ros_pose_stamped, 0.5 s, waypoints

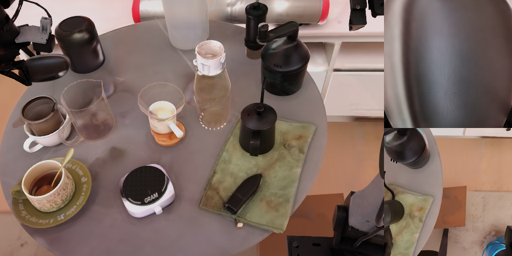R 276 -437 304, 46 3 -89, 3 -100 -2, 98. L 402 299 109, 1 -15 -99, -100 -10 1, 90. Camera -254 -202 684, 63 12 -77, 8 -99 -9
right_pose: {position: {x: 0.2757, y: -0.4368, z: 0.3037}, orientation: {x: -0.972, y: -0.012, z: -0.236, w: 0.012}}
right_gripper: {position: 0.0982}
left_pose: {position: {x: 0.4016, y: 0.2993, z: 0.1088}, orientation: {x: 0.739, y: -0.670, z: 0.052, w: 0.054}}
left_gripper: {position: 0.0900}

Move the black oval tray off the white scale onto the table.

right_pose: {position: {x: 0.2758, y: -0.4368, z: 0.3038}, orientation: {x: -0.971, y: -0.012, z: -0.237, w: 0.012}}
left_pose: {position: {x: 0.4037, y: 0.3187, z: 0.0537}, orientation: {x: 0.701, y: -0.708, z: 0.055, w: 0.067}}
left_gripper: {position: 0.0684}
